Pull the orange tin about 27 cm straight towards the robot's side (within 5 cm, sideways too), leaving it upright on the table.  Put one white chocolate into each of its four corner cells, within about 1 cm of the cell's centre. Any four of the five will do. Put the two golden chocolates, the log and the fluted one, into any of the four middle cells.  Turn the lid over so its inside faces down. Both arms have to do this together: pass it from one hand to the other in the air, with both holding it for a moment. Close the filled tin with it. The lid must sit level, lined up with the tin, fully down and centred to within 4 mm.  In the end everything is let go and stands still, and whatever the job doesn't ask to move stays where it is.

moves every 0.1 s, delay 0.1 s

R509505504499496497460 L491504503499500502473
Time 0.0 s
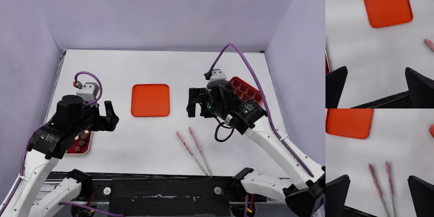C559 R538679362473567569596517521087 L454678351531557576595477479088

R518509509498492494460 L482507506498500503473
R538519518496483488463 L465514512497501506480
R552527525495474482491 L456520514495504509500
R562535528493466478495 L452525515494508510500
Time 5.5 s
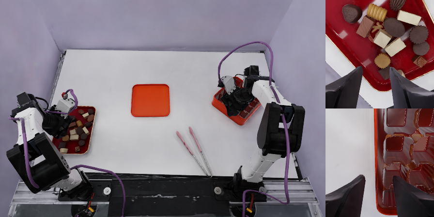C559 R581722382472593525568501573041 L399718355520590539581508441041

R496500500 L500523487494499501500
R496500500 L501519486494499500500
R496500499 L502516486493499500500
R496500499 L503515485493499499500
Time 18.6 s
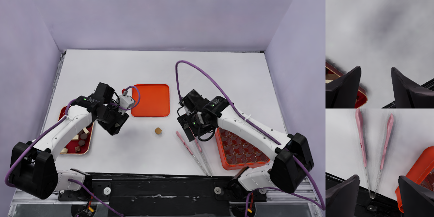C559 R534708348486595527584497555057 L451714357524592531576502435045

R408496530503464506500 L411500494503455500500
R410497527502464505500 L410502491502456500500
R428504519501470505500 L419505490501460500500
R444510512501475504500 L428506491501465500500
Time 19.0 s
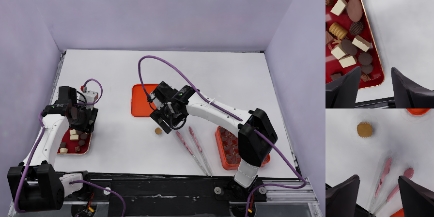C559 R509710358477595523563497578057 L422713356507590542598503478045

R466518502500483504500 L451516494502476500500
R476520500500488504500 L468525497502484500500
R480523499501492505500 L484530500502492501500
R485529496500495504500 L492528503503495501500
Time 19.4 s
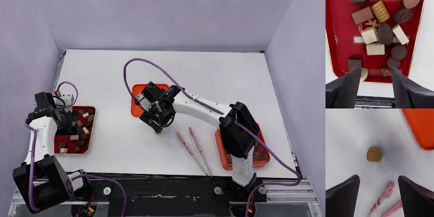C559 R500717361473594519551497586057 L407718352497591541600502504045

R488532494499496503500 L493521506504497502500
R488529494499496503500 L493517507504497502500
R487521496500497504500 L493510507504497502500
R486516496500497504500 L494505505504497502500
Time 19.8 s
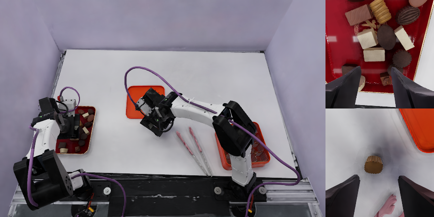C559 R501727361474595519549497587057 L407725352497591541600502505045

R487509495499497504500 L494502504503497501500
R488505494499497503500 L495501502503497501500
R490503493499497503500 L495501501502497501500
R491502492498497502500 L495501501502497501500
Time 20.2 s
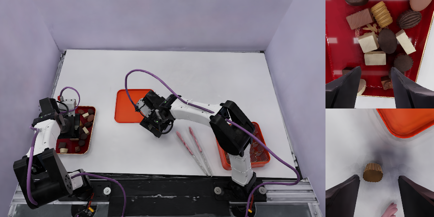C559 R499729362472594520549496587057 L407725353496590542600502505045

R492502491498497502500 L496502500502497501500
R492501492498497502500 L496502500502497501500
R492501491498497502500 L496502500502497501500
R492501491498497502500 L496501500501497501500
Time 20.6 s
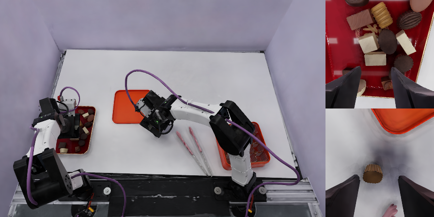C559 R499730362471594520549496587057 L407725353496590543600502505045

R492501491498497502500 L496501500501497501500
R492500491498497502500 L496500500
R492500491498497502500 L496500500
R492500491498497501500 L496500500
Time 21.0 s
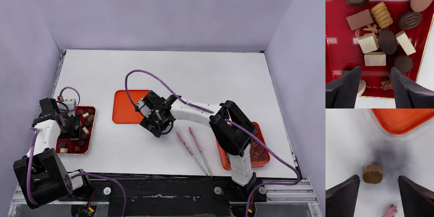C559 R499730362471594520549496587057 L407725353496590543600502505045

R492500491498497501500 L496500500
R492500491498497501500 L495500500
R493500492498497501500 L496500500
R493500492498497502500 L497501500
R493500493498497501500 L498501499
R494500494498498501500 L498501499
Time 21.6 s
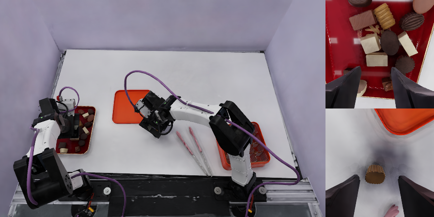C559 R499730361471594520549496587057 L406725353495590543600502507045

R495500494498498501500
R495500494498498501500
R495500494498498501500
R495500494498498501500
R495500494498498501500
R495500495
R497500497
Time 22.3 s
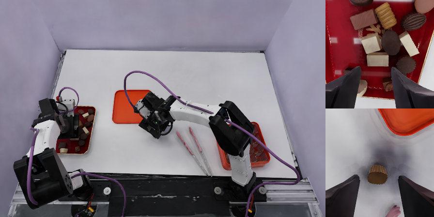C559 R498730360470594519548497588057 L406726353494590543600503507045

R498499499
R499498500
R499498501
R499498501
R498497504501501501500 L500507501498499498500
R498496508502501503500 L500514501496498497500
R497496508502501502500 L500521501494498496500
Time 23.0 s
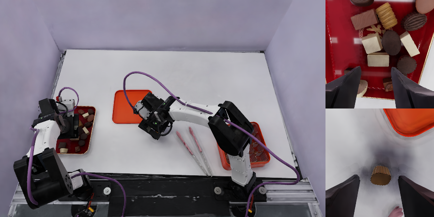C559 R497730359470594518547498588057 L405726353494590543600503508045

R497496508502501502500 L501525500492499495500
R498496506502501502463 L501520500494499496500
R498496507502501502463 L501515501496500497500
R498496507502501502473 L501508502
